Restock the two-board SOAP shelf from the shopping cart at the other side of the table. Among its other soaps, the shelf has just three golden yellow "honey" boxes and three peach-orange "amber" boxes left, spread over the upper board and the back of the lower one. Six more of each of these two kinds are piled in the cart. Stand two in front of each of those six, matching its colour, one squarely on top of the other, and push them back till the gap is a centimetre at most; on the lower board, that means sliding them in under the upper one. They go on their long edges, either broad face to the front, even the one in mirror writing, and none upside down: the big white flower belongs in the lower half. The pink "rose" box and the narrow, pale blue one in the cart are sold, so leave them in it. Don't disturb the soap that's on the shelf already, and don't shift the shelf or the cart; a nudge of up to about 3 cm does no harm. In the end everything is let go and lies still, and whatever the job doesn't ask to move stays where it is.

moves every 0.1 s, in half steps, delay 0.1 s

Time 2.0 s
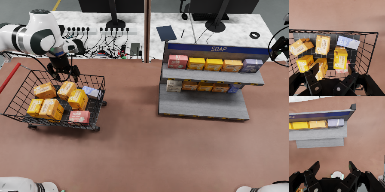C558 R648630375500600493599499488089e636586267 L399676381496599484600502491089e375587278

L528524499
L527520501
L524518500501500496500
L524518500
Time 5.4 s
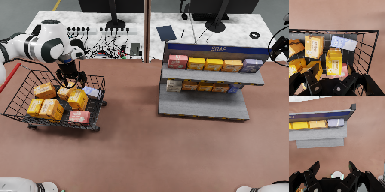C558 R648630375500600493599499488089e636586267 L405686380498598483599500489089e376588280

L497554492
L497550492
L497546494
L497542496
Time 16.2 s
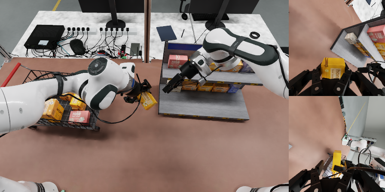C558 R524665359429554455469419451068e620593283 L501675360543587524575450544063e387587270

R467500500488512502500 L497496505
R471498499490510502500 L497498505
R472498501490510502500
R472498501488512502500
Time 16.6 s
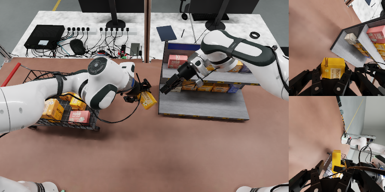C558 R521665358428553456466417456068e620594284 L501675361543587525575450544063e387587270

R476496502491510504500
R480496502492508503500
R484496503494506503500
R486494502496506503500
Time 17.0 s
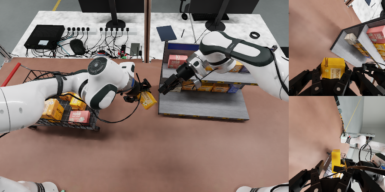C558 R519666358426552456466416459068e619594284 L501675361543587525575450544063e387587270

R486494502496506503500
R486492502496506503500
R486492501496506503500
R486492501496504503500
R488494500496504503500
R488494500496504503500
R488494500496504503500
R488494500496504503500
R488494500496504503500
R490494502
R492496501
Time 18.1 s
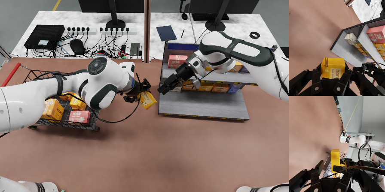C558 R518665358426551456466415460068e619594284 L501675361543587525575450544063e387587270

R496498501
hold
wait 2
R489506496
R482512491
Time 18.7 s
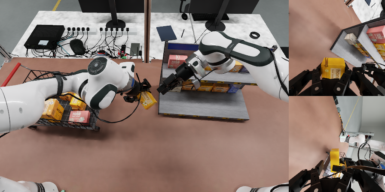C558 R518665358425550457466415461068e619594284 L501675361543587525575450544063e387587270

R468522481501500504500
R459530473
R456532471
R457532473505498503500
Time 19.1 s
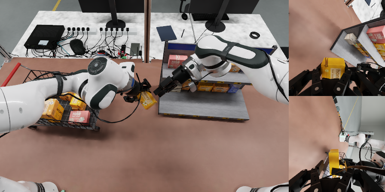C558 R513668355424549457466414462068e618594284 L501675361543587525575450544063e387587270

R464528478505498503500
R468524481505498503500
R477518486505498503500
R482514491505498503500
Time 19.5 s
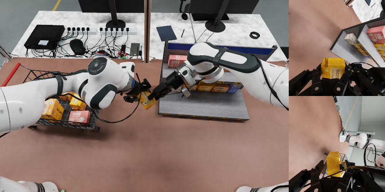C558 R507672352424549457466414462068e616594284 L501675361543587525575450544063e387587270

R489508494505498503460
R491506497505498503460
R498502500505498503460
R502500502505496503460
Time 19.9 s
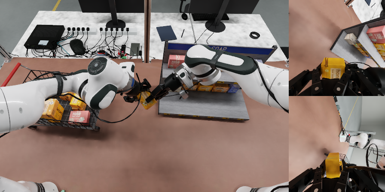C558 R505674351424549458465414462042e615595284 L501675361543587525575450544063e387587270

R502496500505496505465
R500496500503496506466
R500496500503496506466
R500496500503496506490
